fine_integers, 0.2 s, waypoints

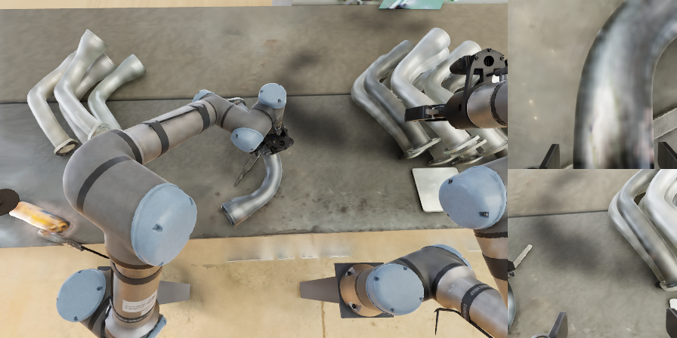R 371 -439 427, 47 2 -88, 1 -100 -2, 88. L 484 -90 59, 0 0 -100, -46 89 0, 88. Camera 1 -22 970, 40 -2 -91, -2 -100 2
37145,-43894,42731,-30279,-155,-7602,8760,48378,-9013,5935,-7512,30490,10,8758

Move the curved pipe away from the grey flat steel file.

37146,-43894,42732,-30279,-155,-7603,8760,48387,-8912,5515,-7533,30498,27,8760
